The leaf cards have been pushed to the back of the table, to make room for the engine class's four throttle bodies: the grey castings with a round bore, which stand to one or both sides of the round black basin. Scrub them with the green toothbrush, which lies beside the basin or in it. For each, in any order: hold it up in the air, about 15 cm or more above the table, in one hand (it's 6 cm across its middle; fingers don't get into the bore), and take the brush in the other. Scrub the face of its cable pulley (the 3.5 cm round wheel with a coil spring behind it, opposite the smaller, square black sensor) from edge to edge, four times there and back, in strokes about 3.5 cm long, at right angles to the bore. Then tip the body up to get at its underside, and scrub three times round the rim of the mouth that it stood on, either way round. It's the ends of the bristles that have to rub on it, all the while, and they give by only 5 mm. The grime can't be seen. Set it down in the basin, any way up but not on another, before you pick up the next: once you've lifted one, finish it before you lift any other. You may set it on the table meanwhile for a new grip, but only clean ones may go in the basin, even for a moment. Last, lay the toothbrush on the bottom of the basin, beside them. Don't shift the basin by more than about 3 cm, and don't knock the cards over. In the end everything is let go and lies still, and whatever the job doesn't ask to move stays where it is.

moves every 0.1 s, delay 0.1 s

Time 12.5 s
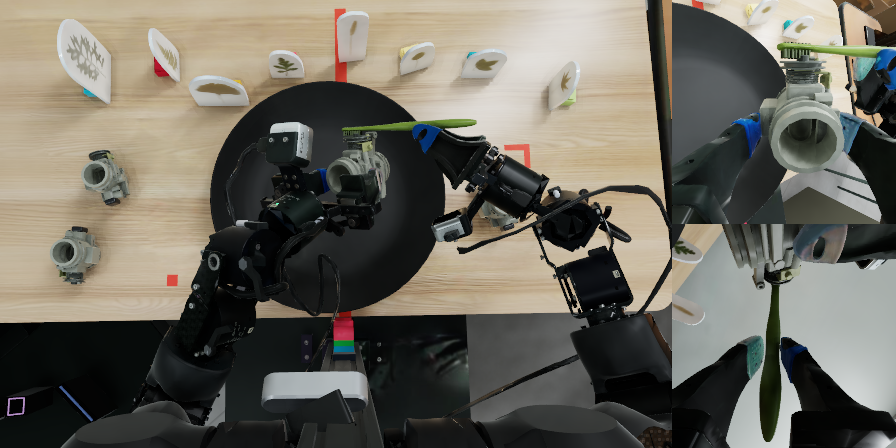C583 R519648299416501555475410464013e576635218 L505656286556562555579441486059e451649218

R498502501
R504497499
R514489498
R521484496
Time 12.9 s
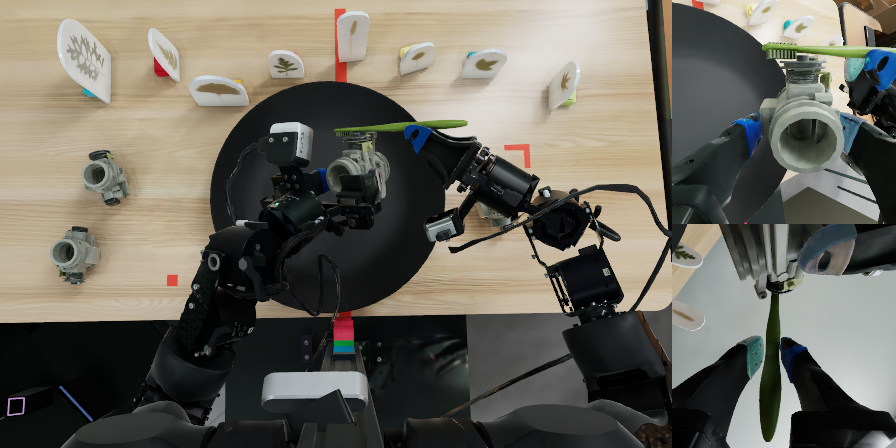C583 R520647298416501554476410464013e576634218 L505656286556562555579441486059e451649218

R518487497
R511492498
R501499500
R494504502
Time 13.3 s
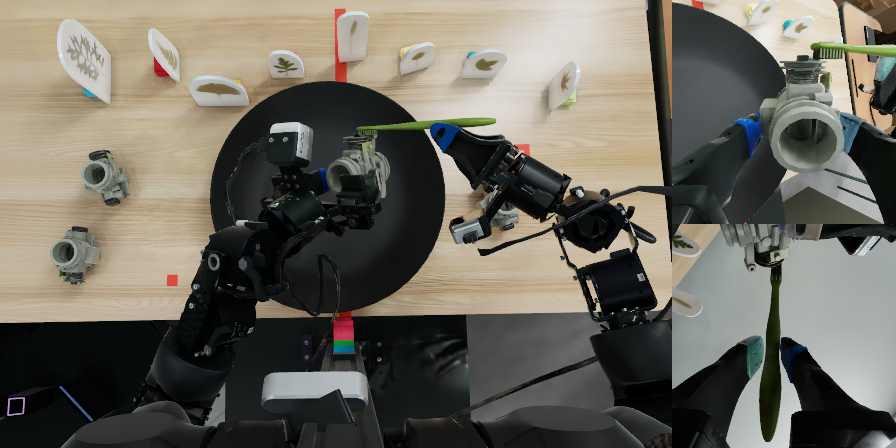C583 R525643298416502555475410464013e578632217 L505656286556562555579441486059e451649218

R486510504e486514503
R478515505e482517505
R482512504
R488508503
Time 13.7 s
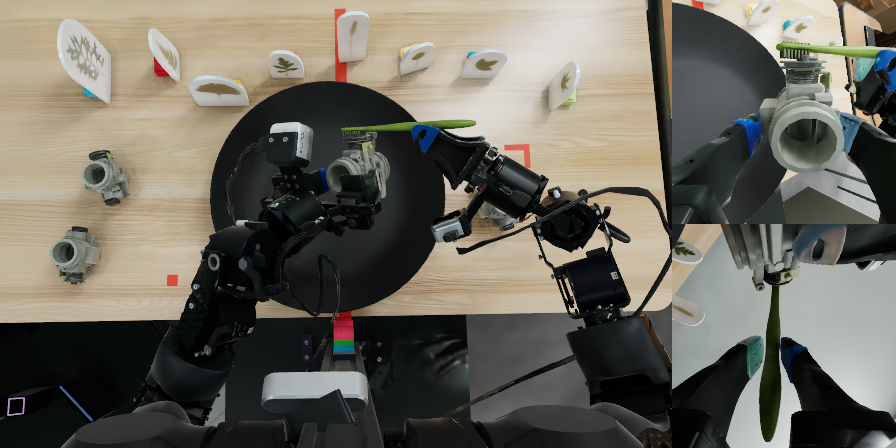C583 R519648299416501555475410464013e575635218 L505656286556562555579441486059e451649218

R498501501
R505496499
R514489498
R520485496
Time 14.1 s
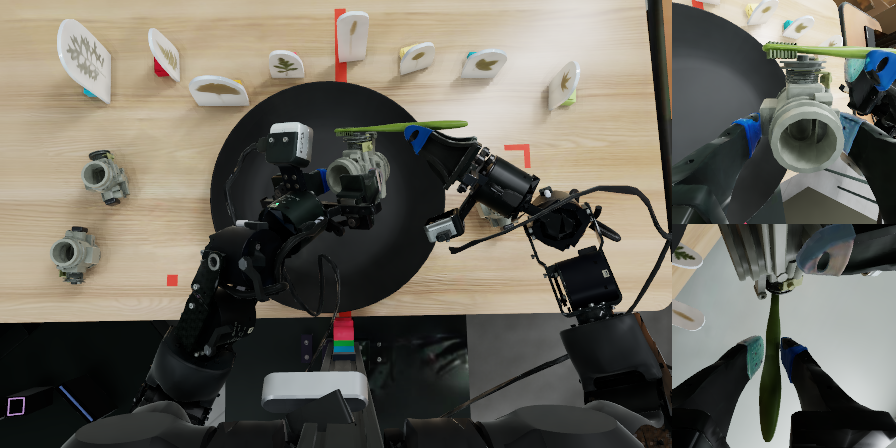C583 R520647298416501554476410464013e575635218 L505656286556562555579441486059e451649218

R518488497
R511492498
R501499500
R495504502
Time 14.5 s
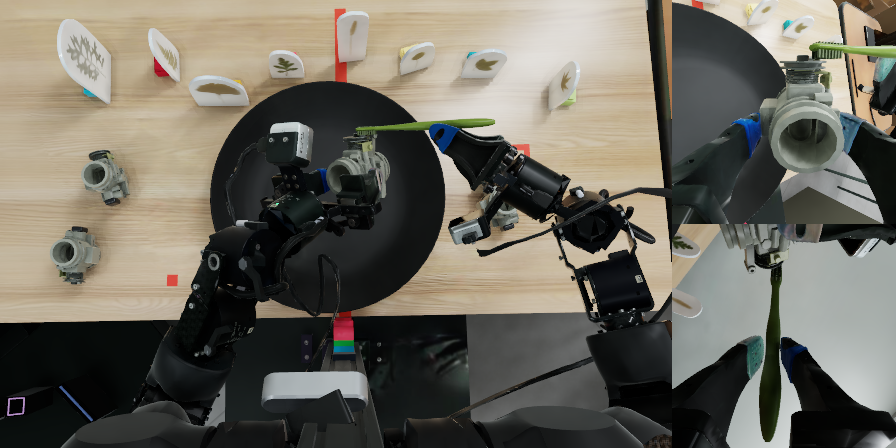C583 R525643298416502554475410464013e578633217 L505656286556562555579441486059e451649218

R486510504
R478515505
R481512504
R488508503
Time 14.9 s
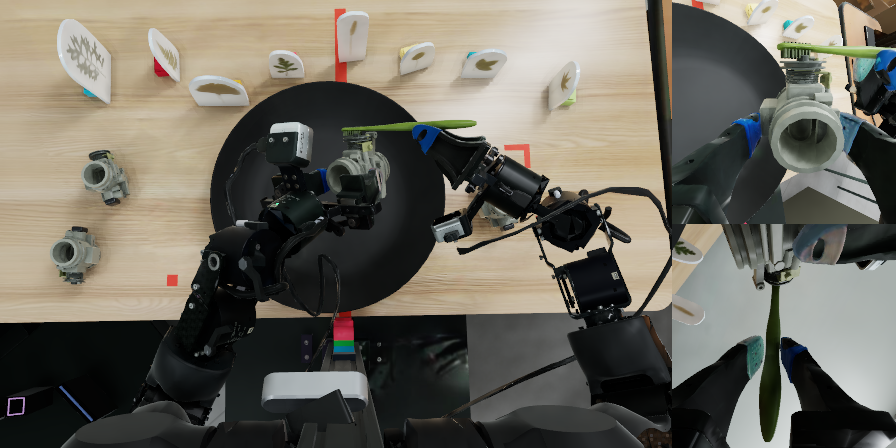C583 R519648299416501555475410464013e575635218 L505656286556562555579441486059e451649218

R498501501
R505497499
R514489498
R520485496
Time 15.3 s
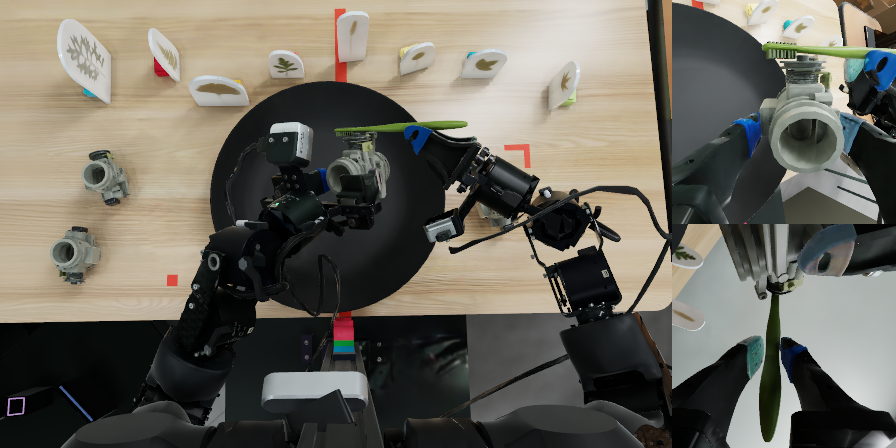C583 R520647298416501554476410464013e575635218 L505656286556562555579441486059e451649218

R518487497
R511492498
R505496499
R502499500
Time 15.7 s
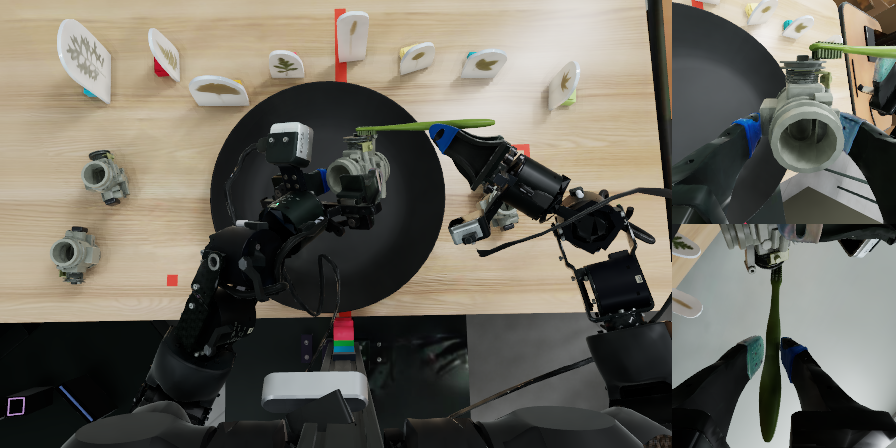C583 R525643297416502554475410464013e578632217 L505656286556562555579441486059e451649218

Re497503498
hold
hold
hold
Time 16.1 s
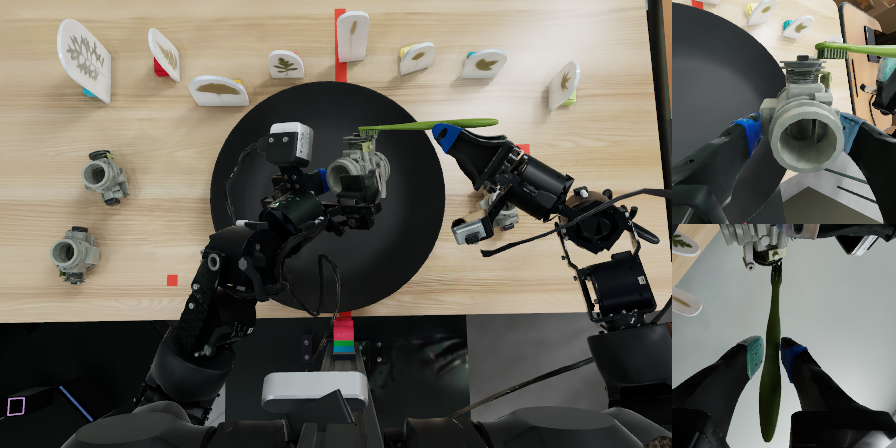C583 R525643297416502554475410464013e578632217 L505656286556562555579441486059e451649217

hold
R500498506 L494501506504497503490
R499496510 L490503512508494506490
R500493516499501500490 L483506519513491511490
R500493519498502500490 L479510523516490514490
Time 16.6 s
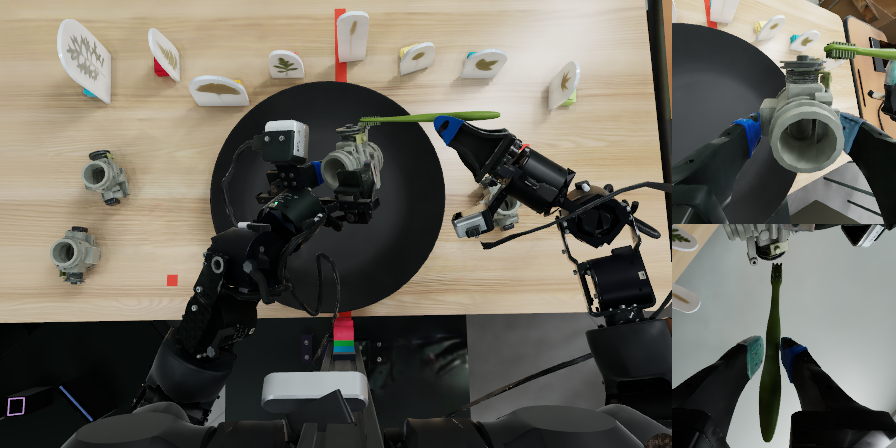C583 R526642301417502556475410465013e578633218 L501656291547559565585449485059e451649216

R501496515494505501490 L478510524518488516490e507501488
R504498512491508502490 L481510521517489516490e511502487
R503501508490509502490 L488508514517491514490
R501504507490510502490 L487505512519491516490
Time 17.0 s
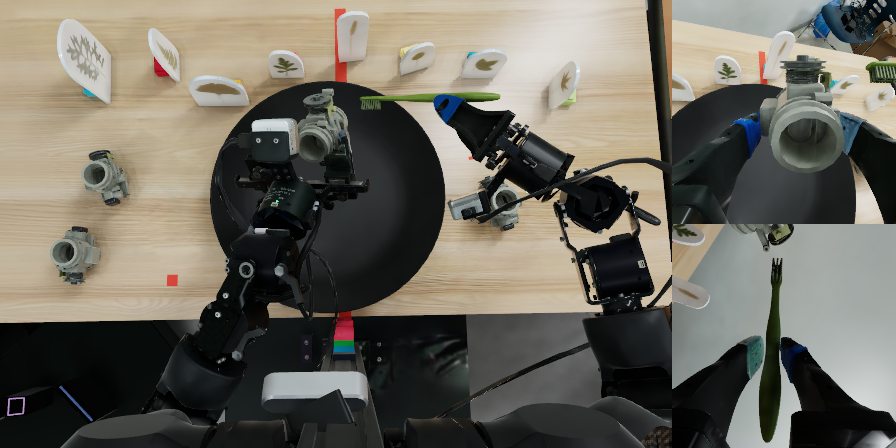C583 R526642306422509562473406480013e577633220 L492657302521545587596474490059e453649213

R498508507489511501490 L489502505521494515490
R496509508489512501490 L492501500521497514490
R489509507490511502490 L499501492522502515490e499498481
R483510505491510503490 L504499487522505515490e497497481
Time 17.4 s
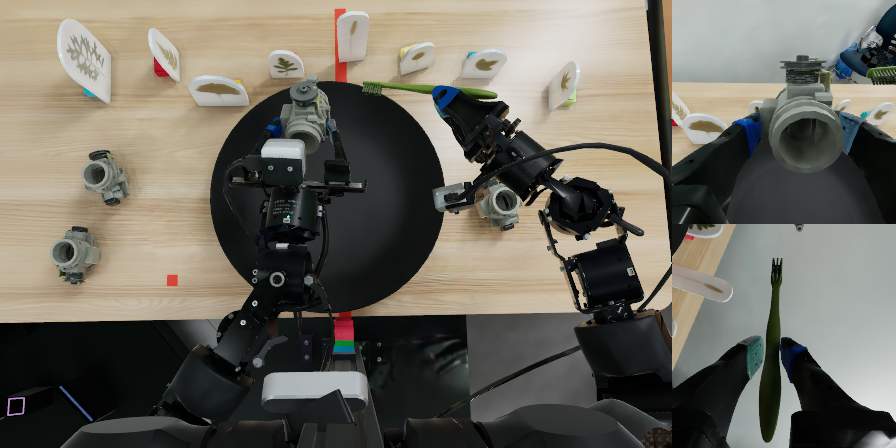C583 R526646310434519573472404500013e575635219 L488654304509515598600499491059e452649209

R478508503493507503490 L512500481520510513490
R476505501494506503490 L516498480520512513490
R483501495497503502490 L518499482517512512490
R490496489 L517500484514511511490
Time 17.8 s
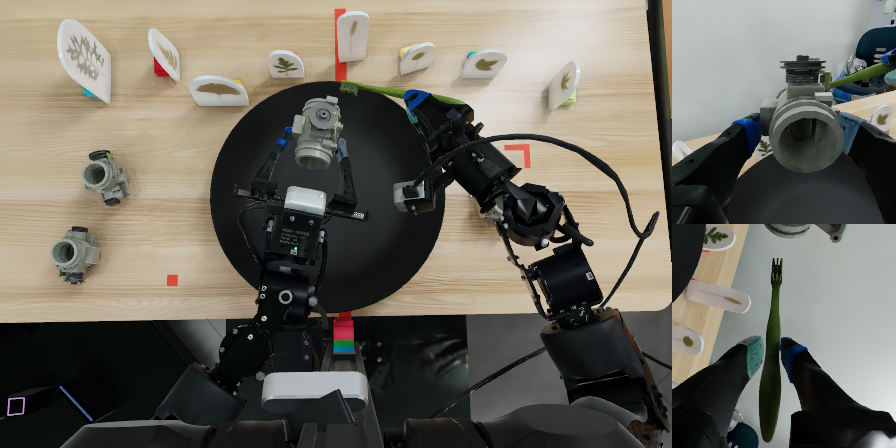C583 R517650309439524576476404512013e571639219 L494652297523490597596519479059e450648205

R497498490 L513499488511509509490
R498499492 L510499492508506506490e500500498
R500498497 L505499496505503503490e503500497
L501501498
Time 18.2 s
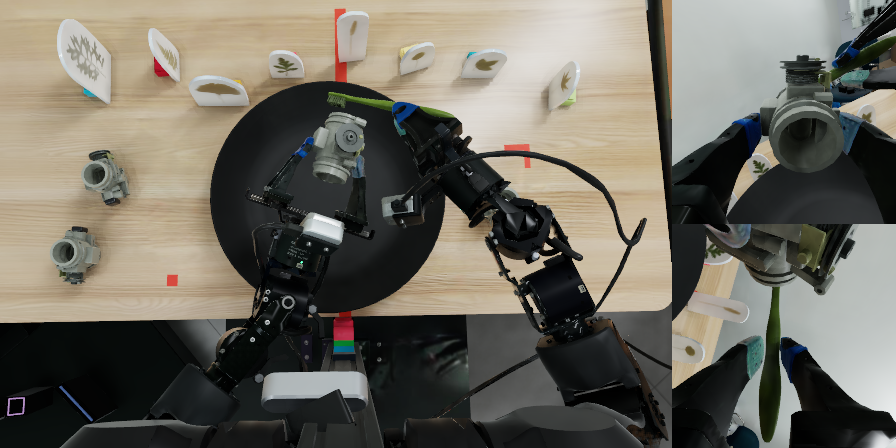C583 R515650305439524575477403512013e571639217 L499651294535481592591530472059e448648205

R502499501 L498503498
R501499501 L500502498
R502499501 L500501498
R501498501 L500501498
